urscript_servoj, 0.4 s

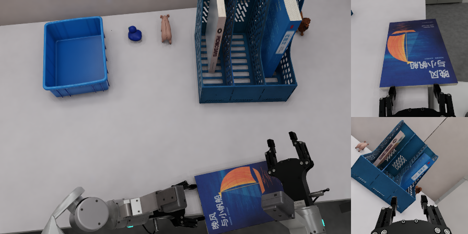R joints -5 50 -51 -118 -2 19 -55, 402 -218 154, 100 1 7, -4 -71 70, 43. L joints -18 46 51 -99 -25 10 -39, 322 -24 14, 8 -86 -51, -100 -8 -1, 70. Camera 207 40 750, 43 -6 -90, -13 -99 0
servoj([-0.0837, 0.8641, -0.8877, -2.0579, -0.0318, 0.3374, -0.9585]) # right
rq_move(102) # right
servoj([-0.3064, 0.8054, 0.8817, -1.7255, -0.4358, 0.1753, -0.6854]) # left
rq_move(9) # left

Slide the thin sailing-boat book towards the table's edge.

servoj([-0.2292, 0.9048, -1.1398, -2.0724, -0.4113, 0.6904, -1.0831]) # right
rq_move(101) # right
servoj([-0.2587, 0.7006, 0.9109, -1.7928, -0.4058, 0.2949, -0.5100]) # left
